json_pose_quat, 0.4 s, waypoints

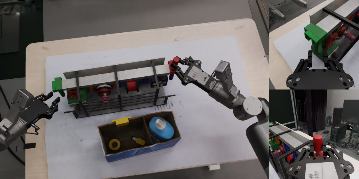R 553 -200 218, 67 74 9, 74 -67 0, 18. L 512 212 144, 67 -61 -42, -67 -74 -1, 24. Camera 175 -16 1030, 35 -5 -93, -13 -99 0
{"right": {"position": [0.553, -0.200, 0.218], "rotation": [0.299, -0.617, -0.274, -0.675], "gripper": 0.018}, "left": {"position": [0.512, 0.212, 0.144], "rotation": [0.192, 0.785, -0.305, 0.503], "gripper": 0.024}}

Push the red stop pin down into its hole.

{"right": {"position": [0.553, -0.200, 0.208], "rotation": [0.298, -0.617, -0.273, -0.675], "gripper": 0.000}, "left": {"rotation": [0.190, 0.787, -0.301, 0.504]}}
